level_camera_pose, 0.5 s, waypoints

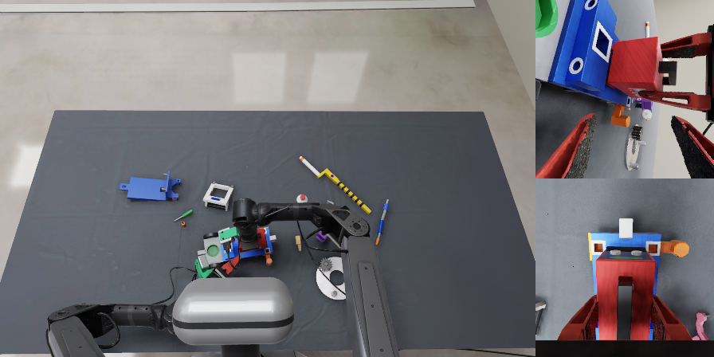R -33 1117 342, 2 100 2, 20 1 -98, 52. L -79 1111 261, 60 37 71, 34 -92 18, 62. Camera 1208, 2 89 45, 100 -2 0
R492779335502600502520501402052 L480778315560537571534408518062

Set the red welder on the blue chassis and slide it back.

R492781335502600501520501402011 L480778315560537571534408518063
